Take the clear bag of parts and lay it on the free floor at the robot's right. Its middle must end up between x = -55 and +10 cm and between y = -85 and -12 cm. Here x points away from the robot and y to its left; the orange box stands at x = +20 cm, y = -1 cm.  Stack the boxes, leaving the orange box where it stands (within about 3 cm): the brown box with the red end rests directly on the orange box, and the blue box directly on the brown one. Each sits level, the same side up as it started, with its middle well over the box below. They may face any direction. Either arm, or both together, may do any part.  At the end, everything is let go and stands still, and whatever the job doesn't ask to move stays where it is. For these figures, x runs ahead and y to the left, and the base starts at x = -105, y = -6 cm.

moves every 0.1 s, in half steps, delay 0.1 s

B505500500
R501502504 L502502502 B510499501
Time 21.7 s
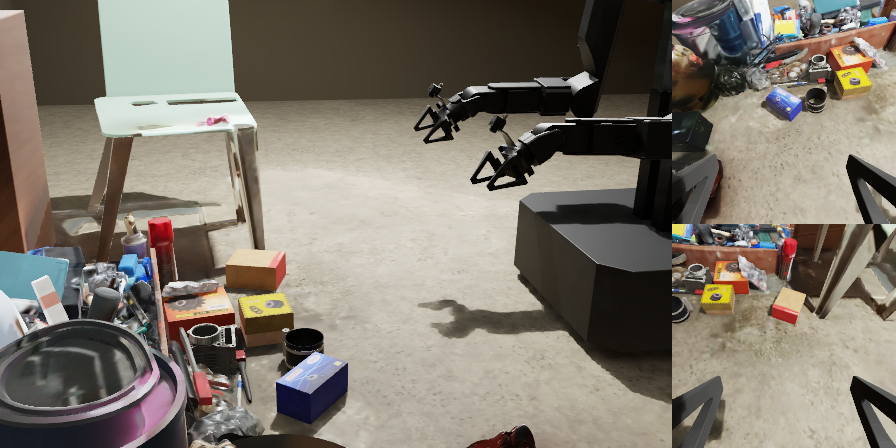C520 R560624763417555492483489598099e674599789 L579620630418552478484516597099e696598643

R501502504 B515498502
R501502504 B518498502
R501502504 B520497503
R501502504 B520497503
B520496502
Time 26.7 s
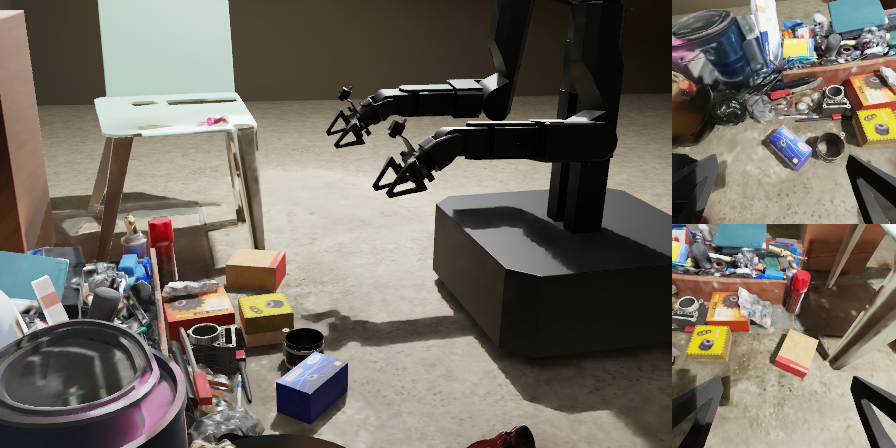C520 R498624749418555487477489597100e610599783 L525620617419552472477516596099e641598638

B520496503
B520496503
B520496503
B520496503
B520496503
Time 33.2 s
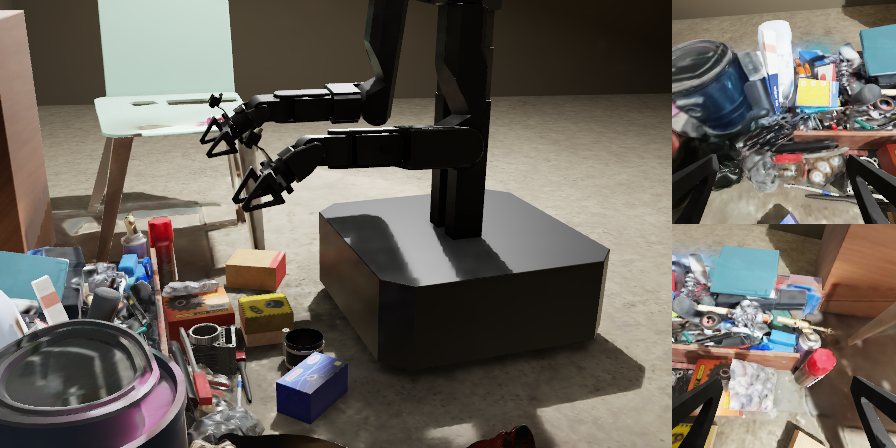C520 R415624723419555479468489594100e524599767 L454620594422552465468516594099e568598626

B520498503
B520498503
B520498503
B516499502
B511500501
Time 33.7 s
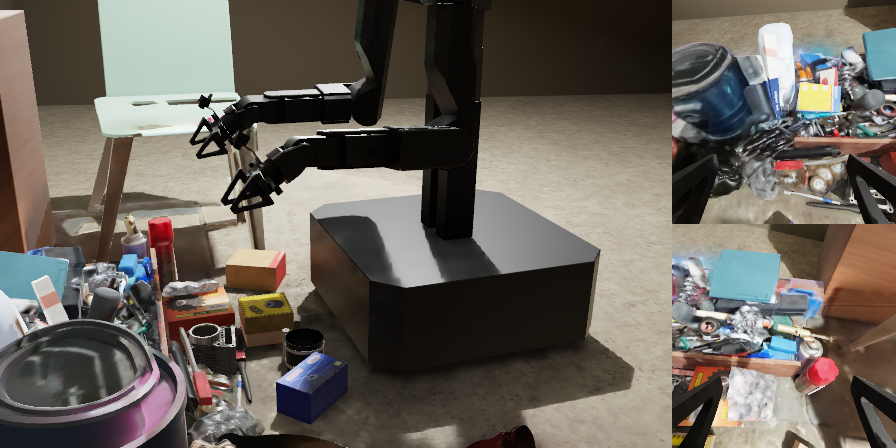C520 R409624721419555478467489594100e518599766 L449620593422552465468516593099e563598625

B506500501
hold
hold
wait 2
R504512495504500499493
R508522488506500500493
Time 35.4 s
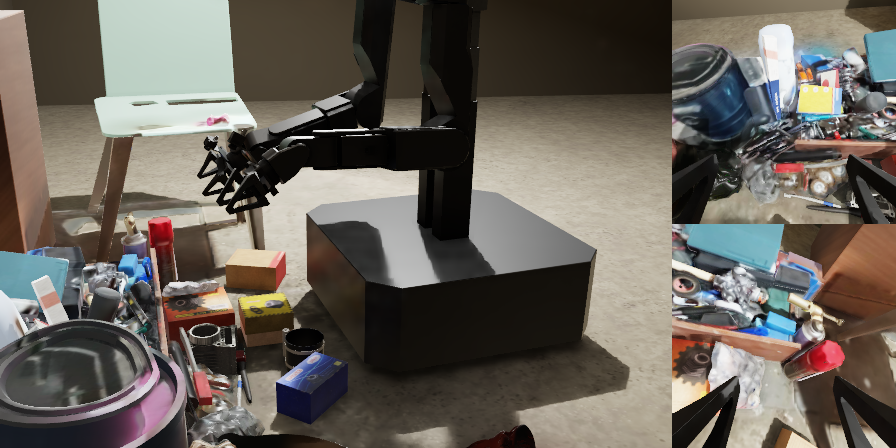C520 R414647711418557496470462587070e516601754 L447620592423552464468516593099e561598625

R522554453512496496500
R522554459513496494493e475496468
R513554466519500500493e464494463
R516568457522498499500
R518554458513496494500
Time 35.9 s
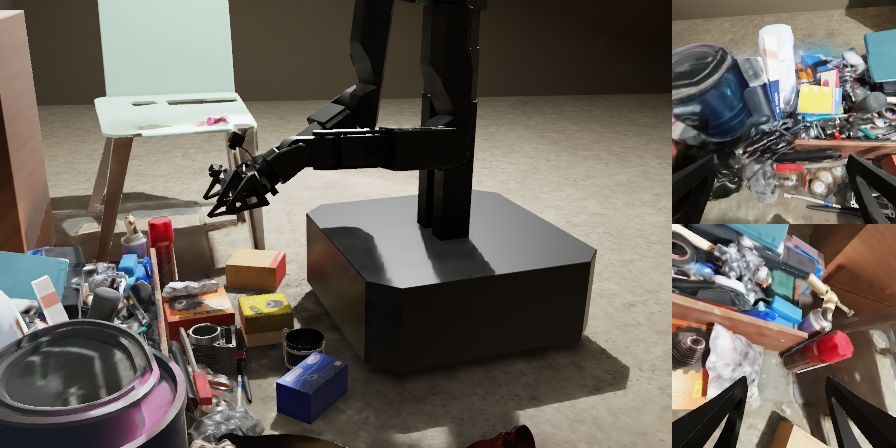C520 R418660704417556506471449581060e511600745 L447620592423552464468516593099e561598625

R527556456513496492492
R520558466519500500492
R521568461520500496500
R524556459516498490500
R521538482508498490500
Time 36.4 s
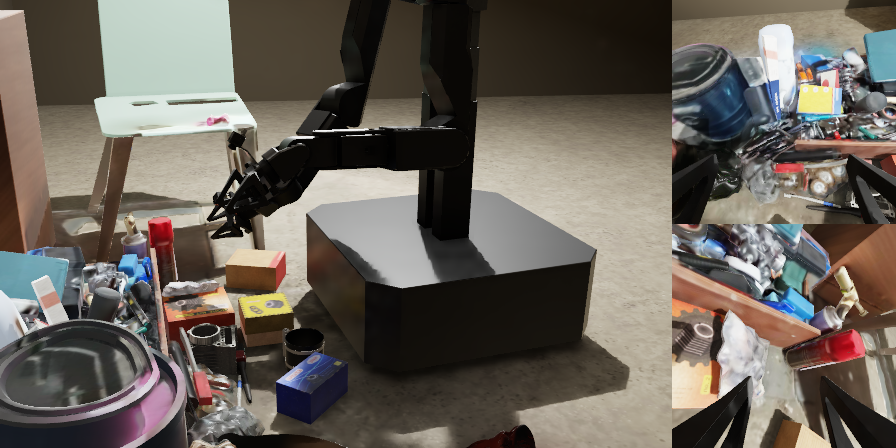C520 R421671695416553512472439574052e501596730 L447620592423552464468516593099e561598625

R516524503505500491500
R509512509
R504506506
R503502503
R503504503
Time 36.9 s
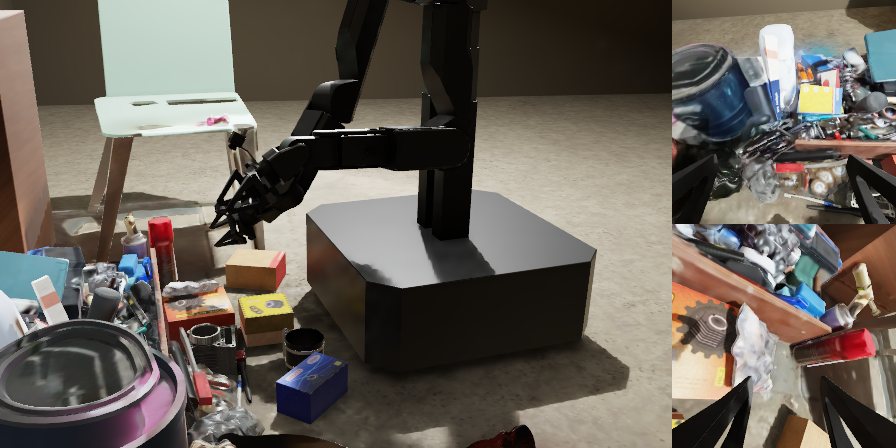C520 R423674693418556513469438572052e497593724 L447620592423552464467516593099e561598625

hold
hold
hold
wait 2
R497510503
R494510504499502502500
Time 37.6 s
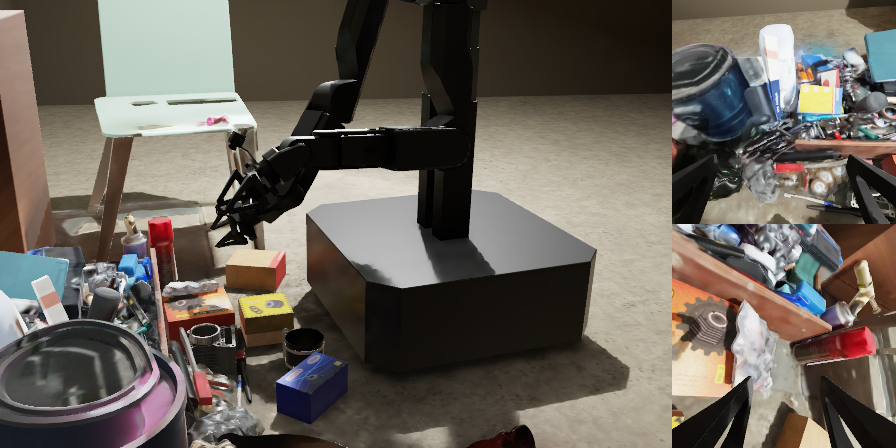C520 R424675694418555513469438572052e496593724 L447620592423552464467516593099e561598625

R497516497e468490477
R498508487501500503500e490508486
R505520491
R499520489
R499520489
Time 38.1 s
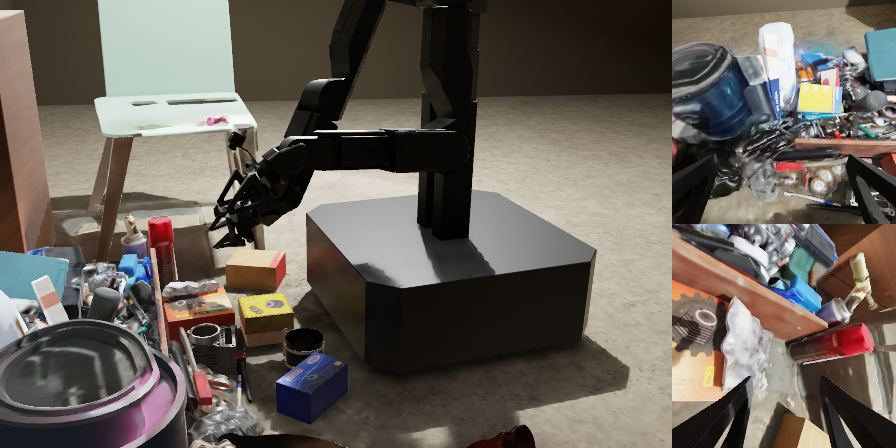C520 R422677697418554516471436571052e491591721 L447620592423553464467516593099e561600625

R499520489
R499520489
R492512493501500503500
R492512493
R492516493
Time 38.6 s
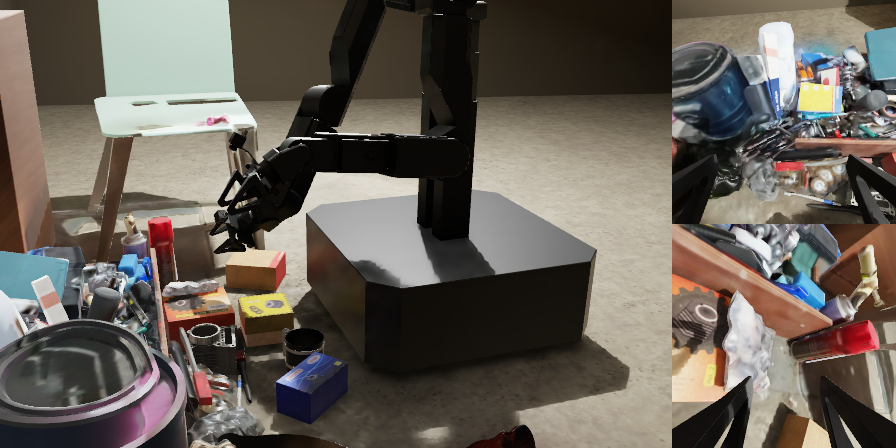C520 R422681697417554516472435571052e490595721 L448621592423553464467516593099e561603624

R496518492
R498520493
R498518493
R493512496501500503500e504524501
R493512496e506524502
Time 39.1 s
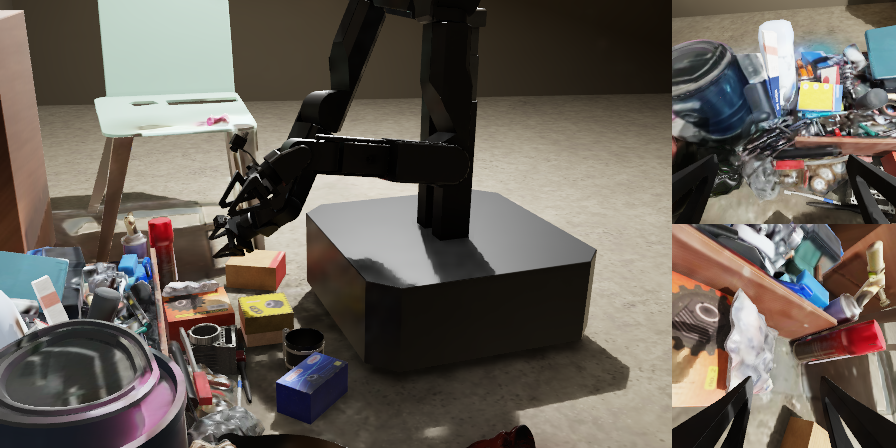C520 R422684697418554517472435571052e490599721 L448621592423553464467516593099e561607624

R494512494 L496498499
R497516497
R499518497
R499520497
R494514500501500503500
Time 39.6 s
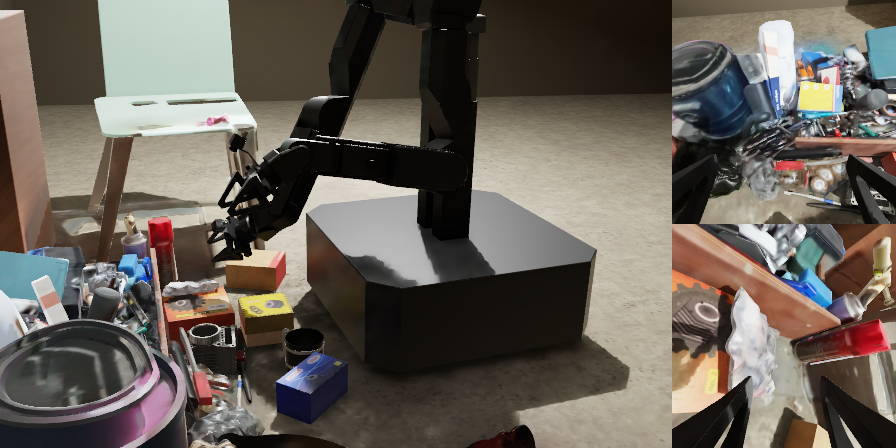C520 R420686696417553517473435571052e490602720 L448621592423553464467516593099e560610623

R497516501
R498518499
R498520499
R498522499
R500524500
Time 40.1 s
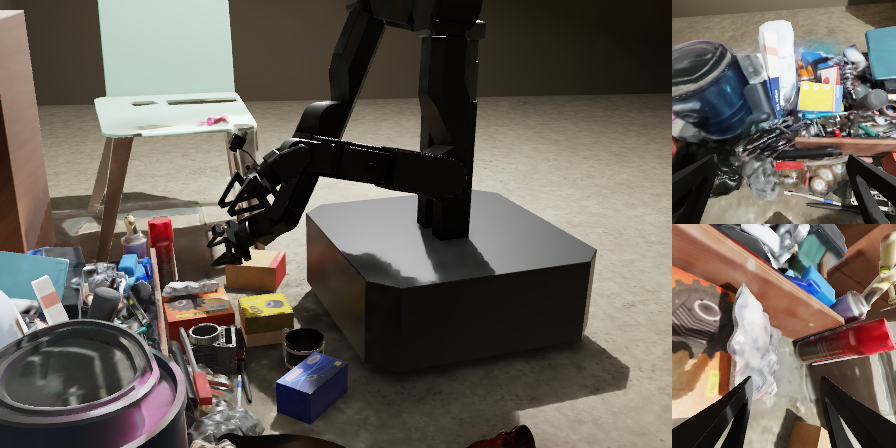C520 R420689696417552518474434571052e490606720 L448621592423553464467516593099e560614623

R496518501501500503500
R496518501
R498522499
R500522500
R492514499501500503500
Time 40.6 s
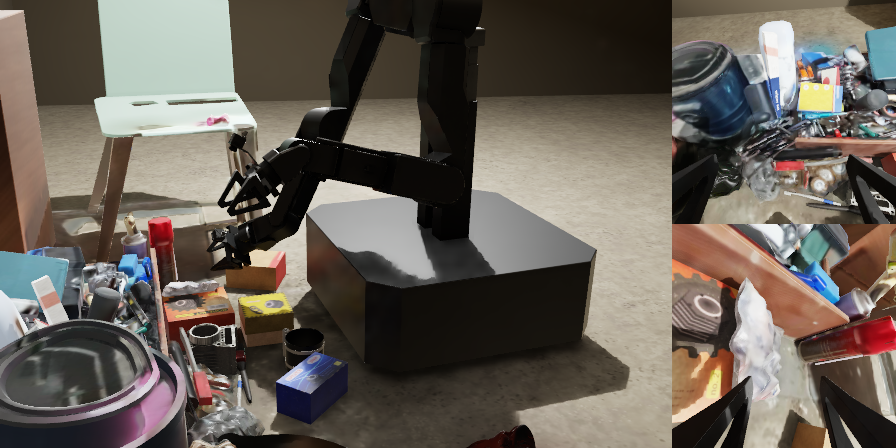C520 R420692697416552518474434570052e490609720 L448621592423553464467516593099e559617622

R490514499
R494518498 Le490520492
R494518498
R494516498
R501526503 L501504504
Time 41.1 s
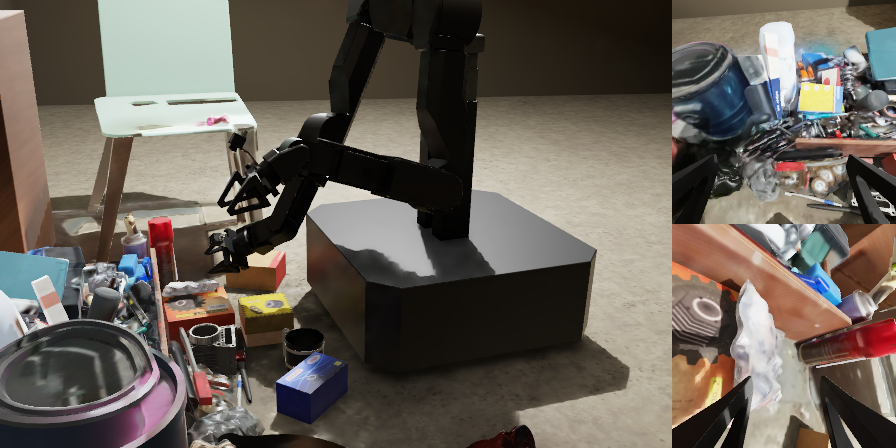C520 R418694696415550519476433570052e490613720 L448621592423553464467516593099e558621621

R493518502504500501500
R494518504
R496522501 Le485520493
R497524501 L500504500e489520494
R496522501
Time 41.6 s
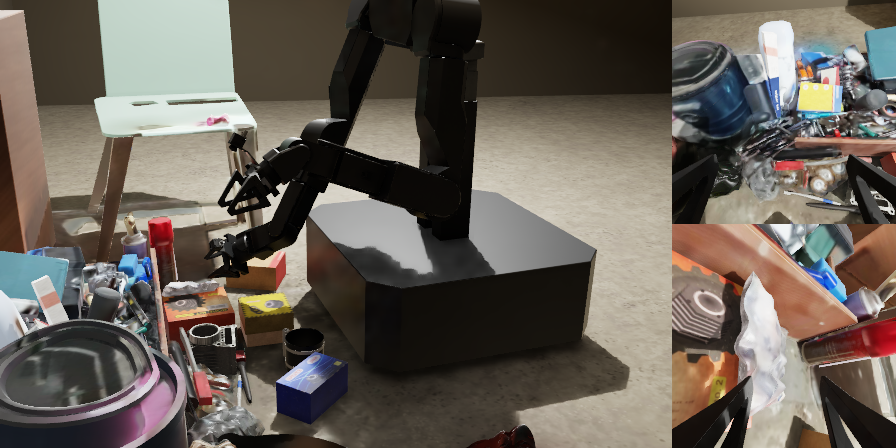C520 R418697696415550519476432569052e490617720 L448621592423553464467516593099e557624620

R499526502 L500504500
R497526503 L501506498
R484518503 L501504498
R484516505 L501504498
R488518504
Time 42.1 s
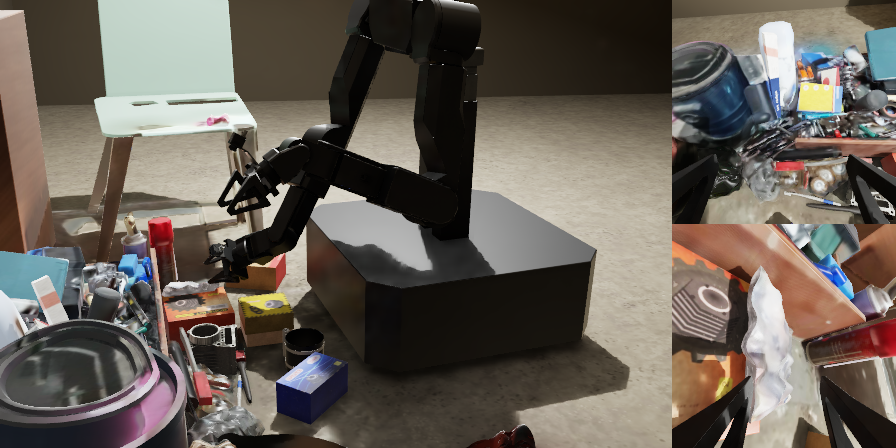C520 R417701696416550519475432569052e490620720 L448621592423553464467516593099e556627619

R488518504
R475510506
R475510506
R477508507 Le487522496
R489518507
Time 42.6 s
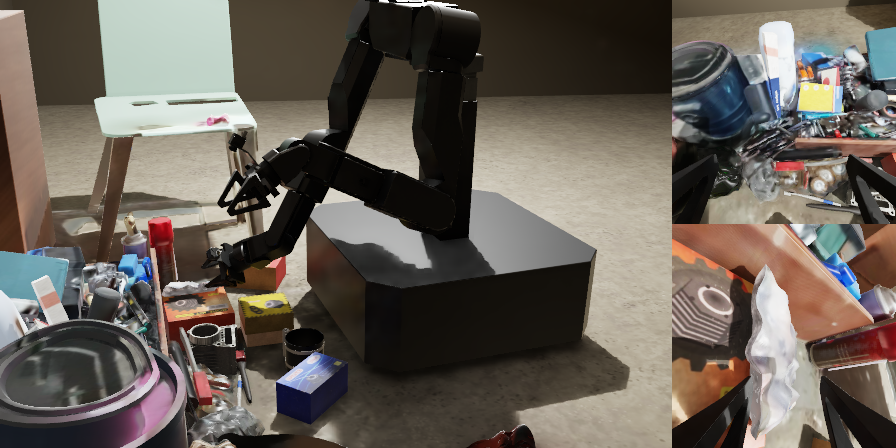C520 R415703695416550519475432569052e489624720 L448621592423553464467516593099e554631618

R484516511e482514498
R497530514e478508491 L499504502
R488530517504502495500 L502508501
R479510514496502499500
R473500523494502498500
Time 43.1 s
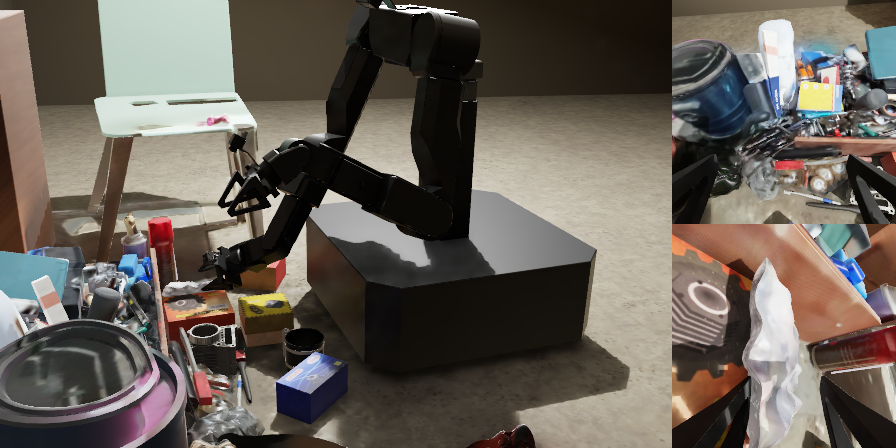C520 R412707696416551518475433569052e487627722 L448621592423553464467515593099e553634618

R469488536491502501495e536542569
R484494541490500499495e536538569
R481500538488502498500
R468500534489502503500
R463510534492504499500
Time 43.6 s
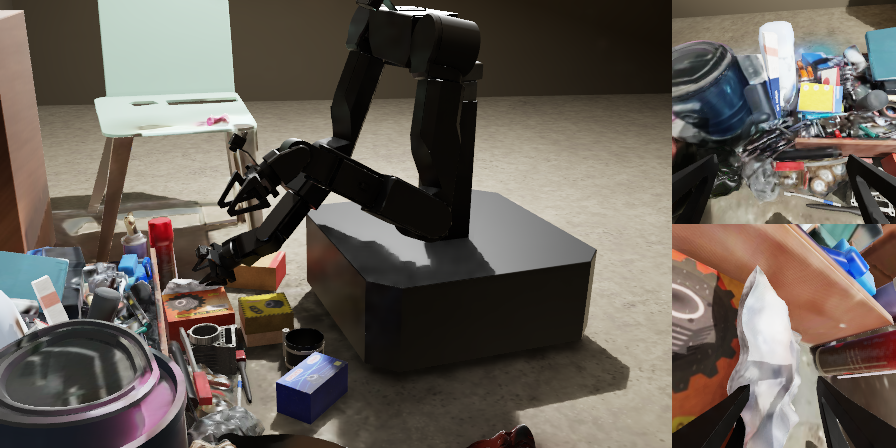C520 R408707701418555512471440574047e491631731 L448621592423553464467516593099e553634618

R455514534494504498500
R460514537499506497500
R473520537500506494500
R492522529500506494500
R499520527e469482492
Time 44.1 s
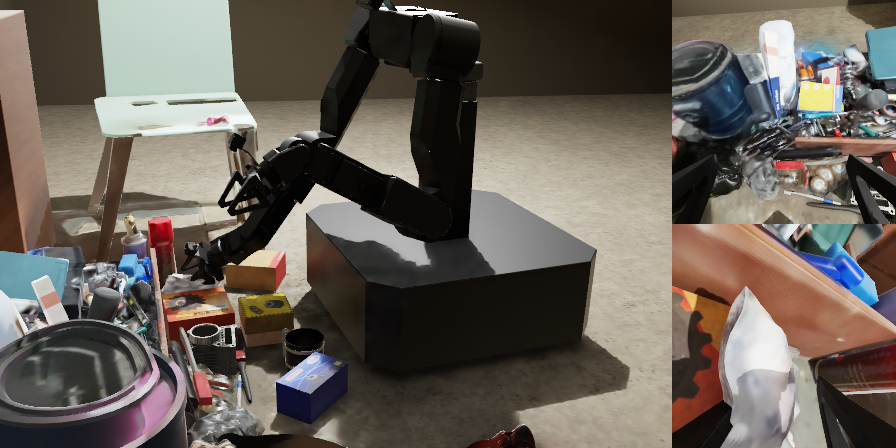C520 R400708703417555509471444577047e481626729 L448621592423553464467516593099e553635618

R501516523501506496460e472482491 L500506500
R492500510512490502460 L500504500
R495502515501504498469
R496502511500502500482 L499504502
R496502511499500502484e495498503
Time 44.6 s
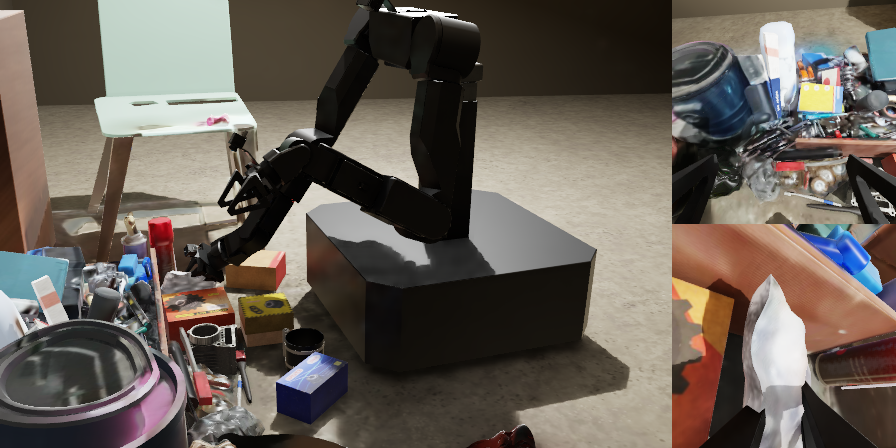C520 R400709705418557511472444578017e477624728 L448621592423553464467516593099e552635617

R498506512500500500485e494496500
R496504505508492501485
R501508511
R497506508e500502500
R499500510e538534532
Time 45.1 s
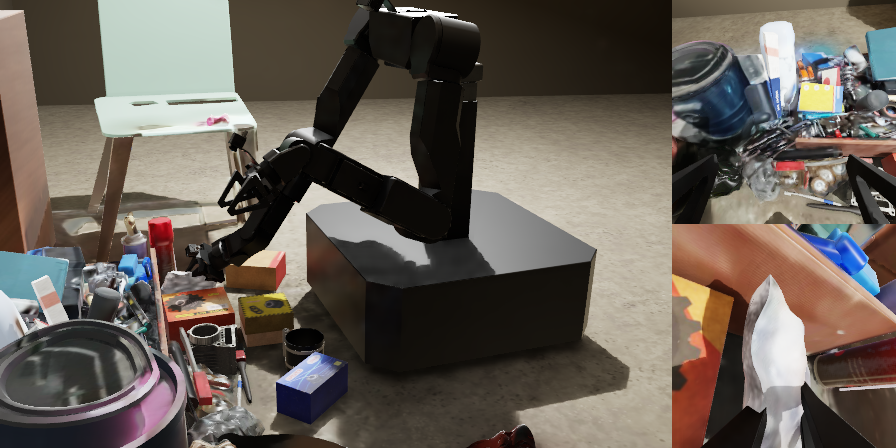C520 R401709705417555510470441575016e478624728 L448621592423553464467516593099e552635617

R500492513491510497490
R504476514494502504490
R509466511
R501454503496500505490
R494444500496498507490
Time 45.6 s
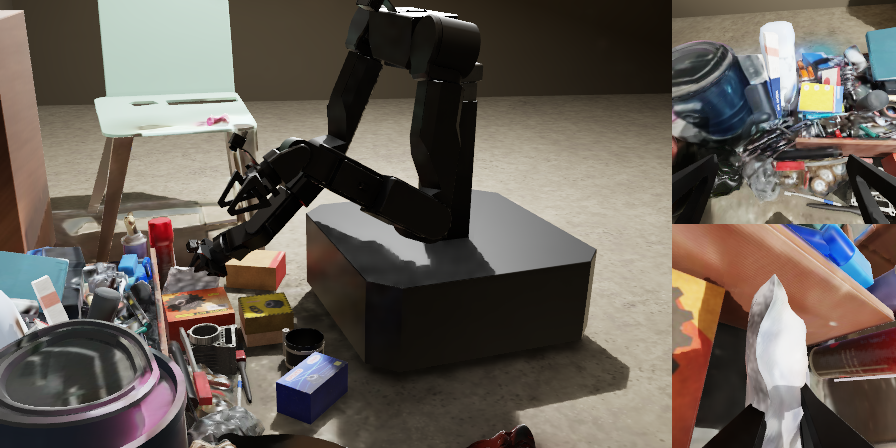C520 R403707708421559512470444577015e488632738 L448621592423553464467516593099e552635617

R485448499497498509490
R481452500496498511490
R486470497497500508490
R491482497
R499496502
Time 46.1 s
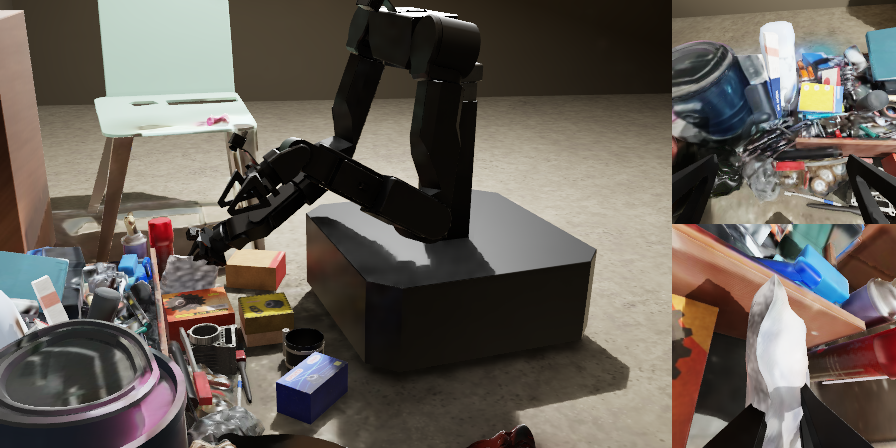C520 R402699708419557511471444578015e493635744 L448621592423553464467516593099e552635617

hold
hold
R496496501
R494494500
R496496501
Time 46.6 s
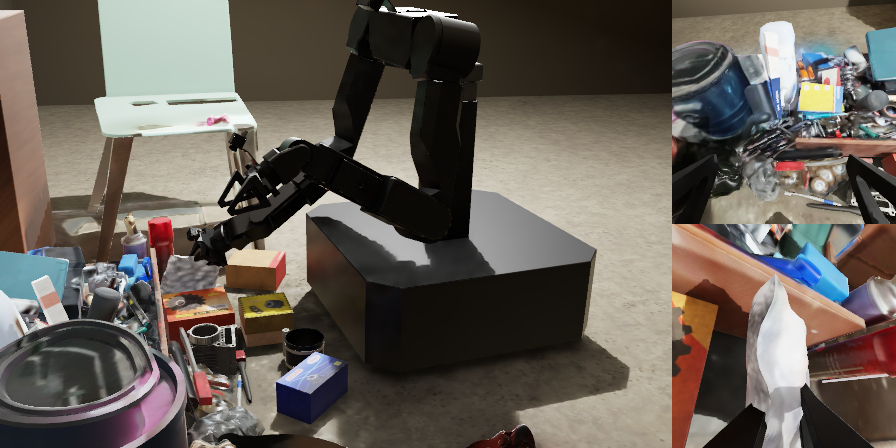C520 R402699708419557511471444578015e493635744 L448621592423553464467516593099e552635617

hold
hold
R499504504
R499504502
R502504501
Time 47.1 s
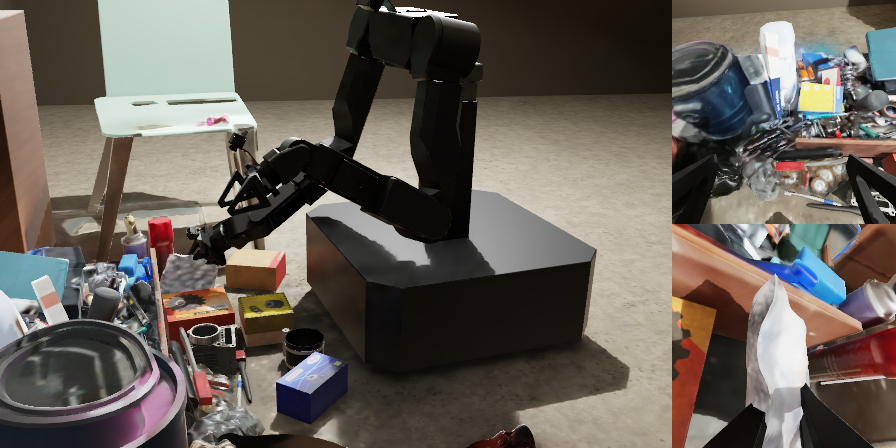C520 R402699708418557511472444578015e493635744 L448621592423553464467516593099e552635617

R502506501
R504496501
R507486504
R513466506502498501490
R516452510
R520426511500500506490
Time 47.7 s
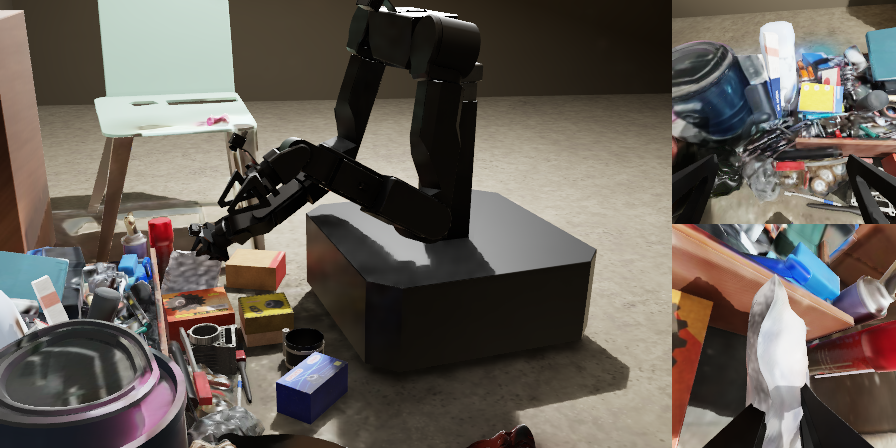C520 R404695710420558513471443577015e496636748 L448621592423553464467516593099e552635617

R522408510500500506490
R528392510497498508490
R532384513499498508490
R543392523499498508490
R551404525499498508490
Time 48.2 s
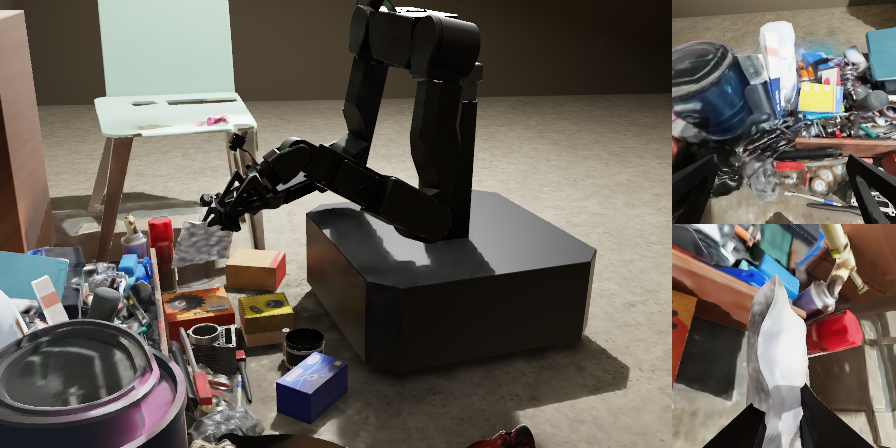C520 R413675716420557516472439574015e506637762 L448621592423553464467516593099e552635617

R558430530502498507490
R558452530
R552464528501498503490
R554472533504500501490
R556478535503500503490
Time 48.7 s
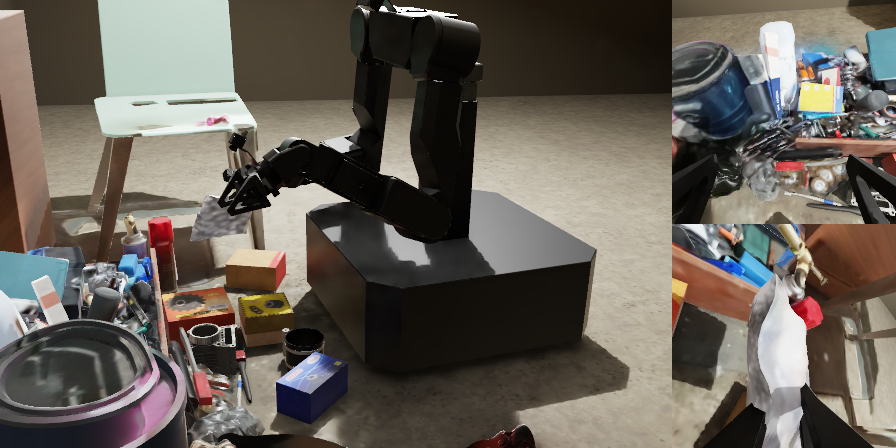C520 R426662725418554518474436572015e516636775 L448621592423553464467516593099e552635617

R563484538
R544494527502500501490
R541492529504500501490
R544486532
R559486543503502503490
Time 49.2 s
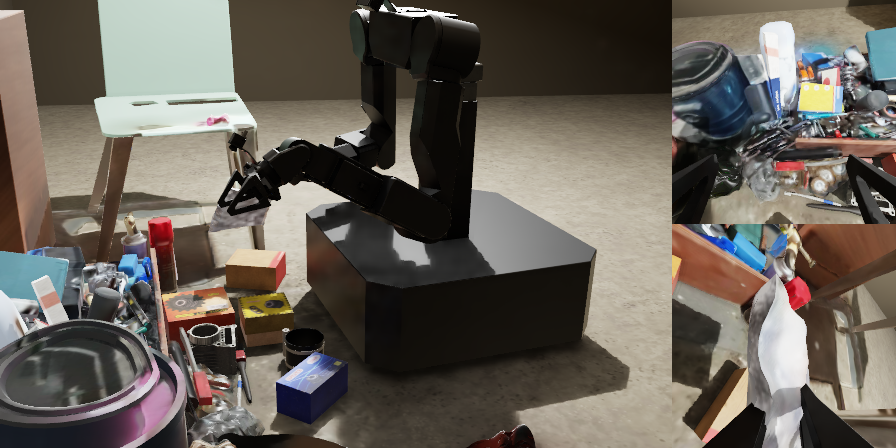C520 R438659732417552520475434571015e526634784 L448621592423553464467516593099e552635617

R548498533
R545498530503500499490
R547488537504502501490
R560484547506502502490
R547498535
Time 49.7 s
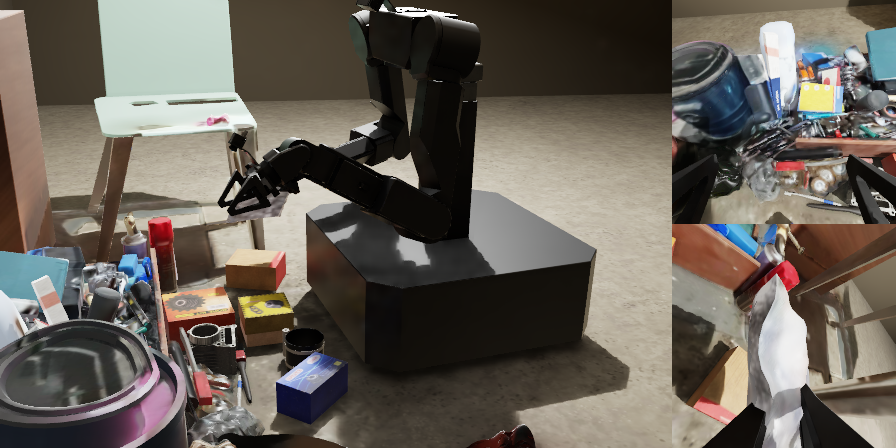C520 R451656741416551522476431568015e537629792 L448621592423553464467516593099e552635617

R543494535504502501490
R544486540503502505490
R559488549504502501490
R548500539505502497490
R541494535504502499490
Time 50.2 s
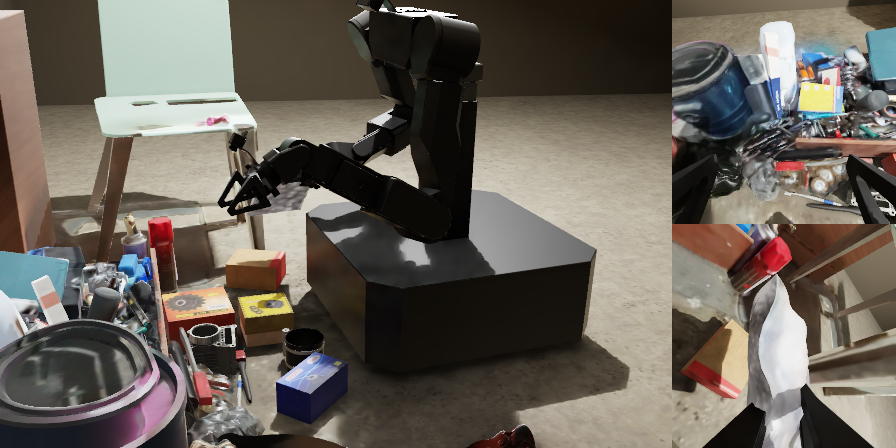C520 R465656749417550524476429566015e549621800 L448621592423553464467516593099e552635617

R542486539505502504490
R559488549506502502490
R549502537505502497490
R543498535504502499490
R543488542505502504490
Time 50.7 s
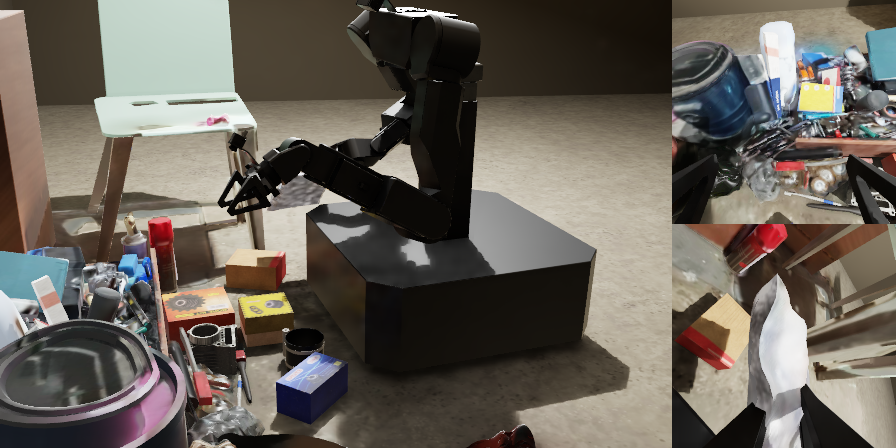C520 R477654757417549526477427564015e559613806 L448621592423553464467516593099e552635617

R560492554508502501490
R548502539507502498490
R537504542507502498490
R533504553508502503490
R543514561509502497490
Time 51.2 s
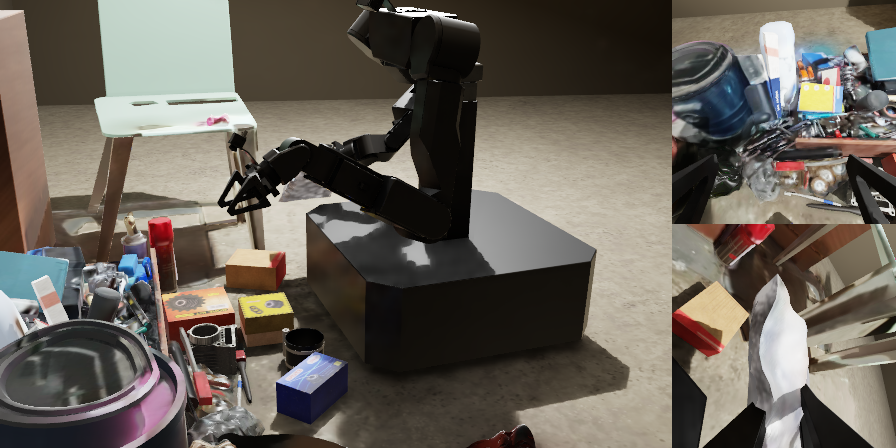C520 R486651766415545527481425563015e566604811 L448621592423553464467516593099e552635617

R539532568511502493490
R525538576511504497490e511468516
R514532570513504498490e506478513
R510540571512506496490
R499544571509502497490
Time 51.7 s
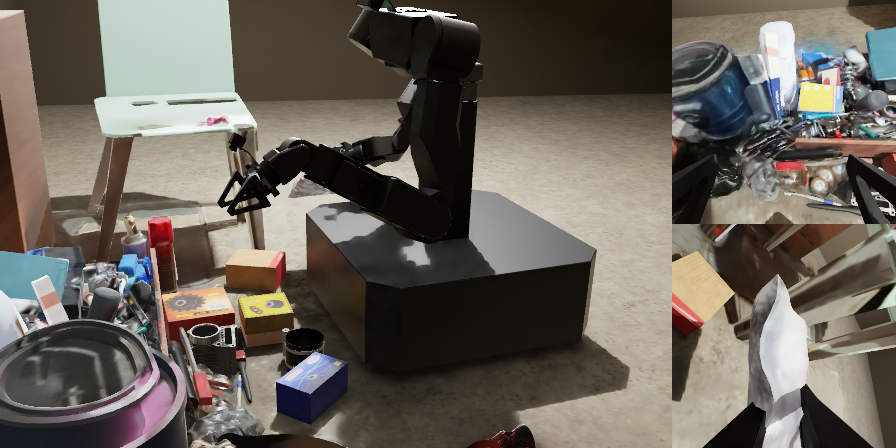C520 R492655778415543530481422559015e568596815 L448621592423553464467516593099e552635617

R490546579513502500490
R483548577513504500490
R480550573513504500490
R467546573512504502490
R471532560510504501490
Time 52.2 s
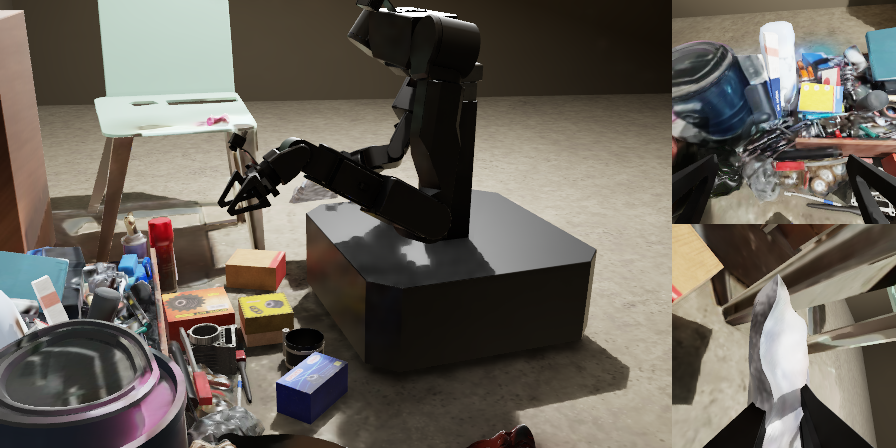C520 R491665793415542533481419555015e563595818 L448621592423553464467516593099e552635617

R474532559509504503490
R474540565508504503490
R470548578512506502490
R474532565512504502490
R475532563510506501490
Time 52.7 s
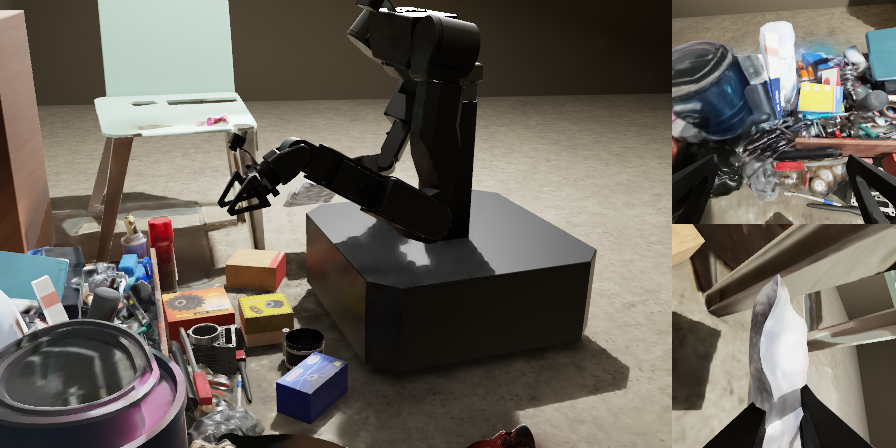C520 R485674804415539535482416551015e558598819 L448621592423553464467516593099e552635617

R475538568508506501490
R467544580512506502490
R476530566510506501490
R480530567510508501490
R478538573508506501490
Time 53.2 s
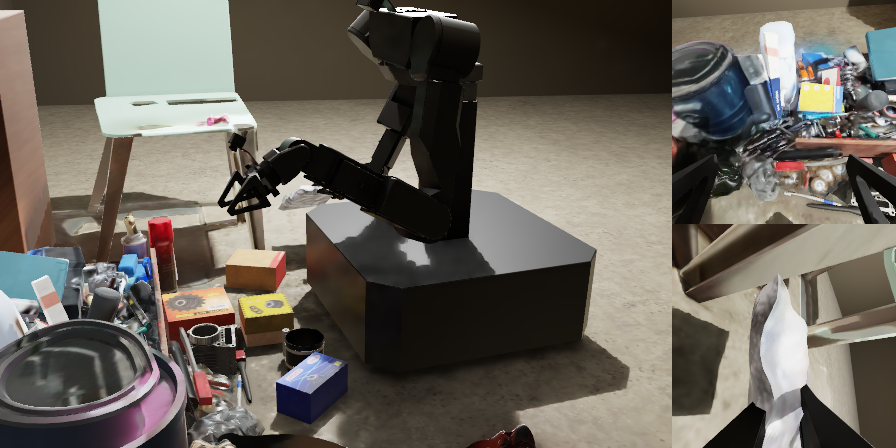C520 R481682815415537536483414548015e553602817 L448621592423553464467516593099e552635617

R470544585512508502490
R480530567509508503490
R490538562508510501490
R492552563506510500490
R487558570506512500490
